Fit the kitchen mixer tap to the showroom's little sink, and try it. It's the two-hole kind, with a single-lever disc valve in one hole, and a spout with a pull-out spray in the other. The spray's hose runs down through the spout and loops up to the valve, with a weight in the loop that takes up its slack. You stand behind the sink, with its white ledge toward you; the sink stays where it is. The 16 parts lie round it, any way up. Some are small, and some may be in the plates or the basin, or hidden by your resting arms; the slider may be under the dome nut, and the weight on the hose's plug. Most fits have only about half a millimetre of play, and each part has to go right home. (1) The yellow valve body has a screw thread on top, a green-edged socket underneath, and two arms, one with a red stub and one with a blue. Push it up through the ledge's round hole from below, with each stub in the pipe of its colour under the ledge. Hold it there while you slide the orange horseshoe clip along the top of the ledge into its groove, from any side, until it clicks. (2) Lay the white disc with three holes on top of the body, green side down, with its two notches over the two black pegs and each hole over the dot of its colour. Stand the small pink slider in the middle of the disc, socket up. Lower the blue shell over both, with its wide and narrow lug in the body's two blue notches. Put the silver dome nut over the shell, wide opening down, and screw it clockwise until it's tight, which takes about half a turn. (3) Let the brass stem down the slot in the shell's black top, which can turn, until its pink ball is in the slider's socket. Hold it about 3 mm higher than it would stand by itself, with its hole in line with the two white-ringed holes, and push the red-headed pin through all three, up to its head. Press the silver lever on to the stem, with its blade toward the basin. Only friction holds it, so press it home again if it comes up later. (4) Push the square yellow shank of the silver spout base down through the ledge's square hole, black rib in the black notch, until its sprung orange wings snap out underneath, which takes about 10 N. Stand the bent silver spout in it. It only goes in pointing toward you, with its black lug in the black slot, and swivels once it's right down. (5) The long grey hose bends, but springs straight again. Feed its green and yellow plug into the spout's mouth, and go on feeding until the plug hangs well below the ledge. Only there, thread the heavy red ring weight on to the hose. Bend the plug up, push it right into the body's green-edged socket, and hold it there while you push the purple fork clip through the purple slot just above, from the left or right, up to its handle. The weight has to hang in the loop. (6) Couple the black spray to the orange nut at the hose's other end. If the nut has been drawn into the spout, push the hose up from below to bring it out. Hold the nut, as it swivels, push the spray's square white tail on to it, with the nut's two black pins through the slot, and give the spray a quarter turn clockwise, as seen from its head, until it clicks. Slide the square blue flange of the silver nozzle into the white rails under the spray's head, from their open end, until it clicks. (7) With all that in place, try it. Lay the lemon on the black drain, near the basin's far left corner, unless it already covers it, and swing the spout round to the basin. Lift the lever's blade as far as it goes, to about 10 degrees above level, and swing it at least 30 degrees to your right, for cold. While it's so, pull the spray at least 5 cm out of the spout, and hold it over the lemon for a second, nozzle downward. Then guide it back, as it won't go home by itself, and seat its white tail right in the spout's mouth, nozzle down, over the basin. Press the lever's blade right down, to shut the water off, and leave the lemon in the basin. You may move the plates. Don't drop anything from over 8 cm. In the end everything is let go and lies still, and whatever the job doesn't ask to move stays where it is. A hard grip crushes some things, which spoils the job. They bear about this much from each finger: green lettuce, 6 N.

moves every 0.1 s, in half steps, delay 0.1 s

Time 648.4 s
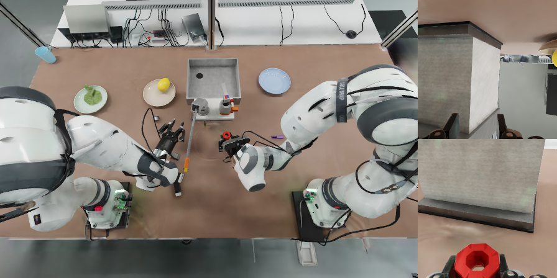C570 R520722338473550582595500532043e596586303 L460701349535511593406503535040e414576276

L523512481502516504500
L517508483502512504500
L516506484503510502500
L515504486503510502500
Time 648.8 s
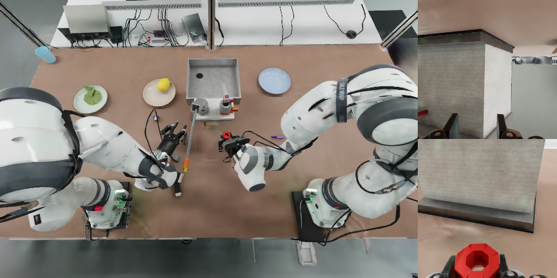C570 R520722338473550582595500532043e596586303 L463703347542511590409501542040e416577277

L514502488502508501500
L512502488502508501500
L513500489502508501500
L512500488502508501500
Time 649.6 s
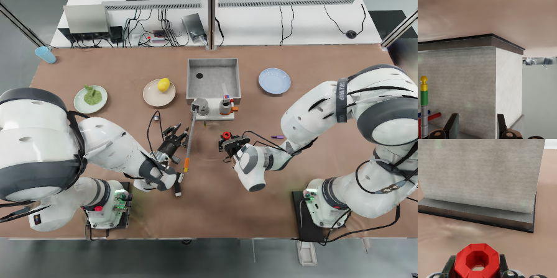C570 R520722338473550582595500532043e596586303 L466705345547511588412500547040e417578277

L508498491
L510498492
L509496493
L508496495
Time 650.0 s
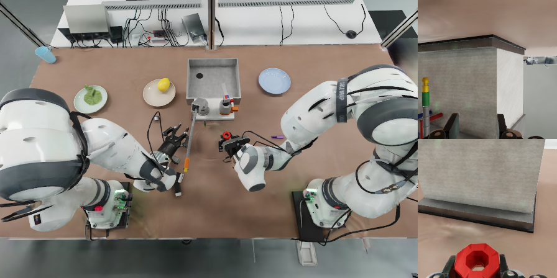C570 R520722338473550582595500532043e596586303 L466705344548511587412499548040e418579277

L508496495
L508496495
L508496495
L508496495
L507496497
L503498499
hold
L497500505
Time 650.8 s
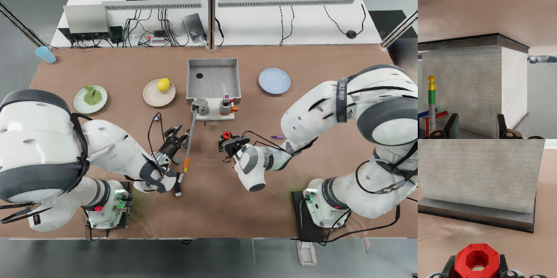C570 R520722338473550582595500532043e596586303 L468705343549510587413499549040e418579276

L497500505
L497500505
L497500505
L497500505
L497498505
L498498503
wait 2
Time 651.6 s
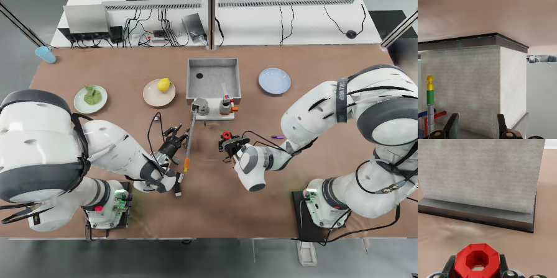C570 R520722338473550582595500532043e596586303 L467705343549510587413499549040e418579276

hold
R485500505
R472502509
R443506517
R422514521
R429520518e478546540
R426524523495500497490e478554545
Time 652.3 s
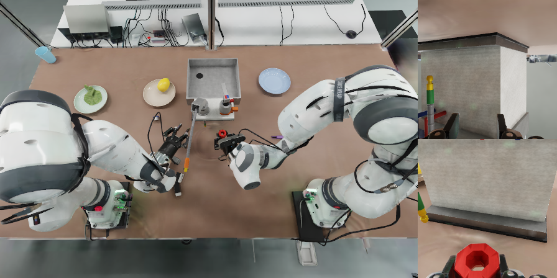C570 R513721341472549582595501532043e595588304 L467705343549510587413499549040e418579276

R428524527496500495490
R443520524
R448516525
R453514521
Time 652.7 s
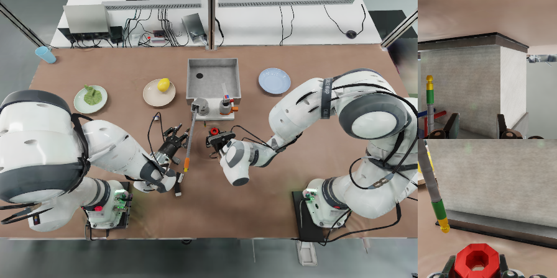C570 R503722344473550582595500532043e592594308 L467705344549510587413499549040e418579276

R463512515
R464512513497500498490
R466512510
R471512506
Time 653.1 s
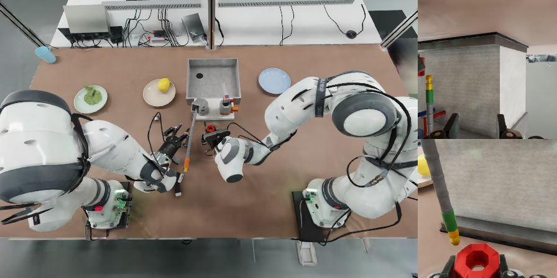C570 R498722347473550582595500531043e591597310 L467705344548510587413499549040e418579276

R475512503495498497490
R477512503495498497490
R480512502495498497490
R483512501
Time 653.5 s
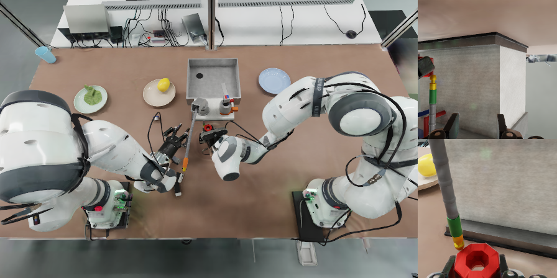C570 R495722349473550582595500531043e590598311 L467705344548510587413499549040e418579276

R483514501
R483514501
R484514500
R486514501
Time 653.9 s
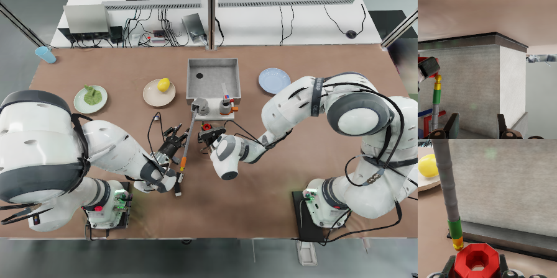C570 R494722350473550582595500531043e590599311 L467705344548510587413499549040e418579276

R487514499
R489514498
R492512498
R493512496
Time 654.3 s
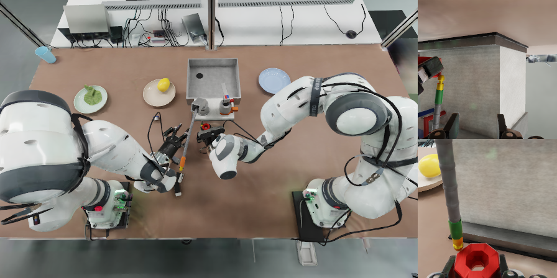C570 R493722350473550582595500531043e589600312 L467705344548510587413499549040e418579276

R493512496
R493512496
R495512497
R495512497
R495512497
R495512497
R495512497
R497512498
R498510499
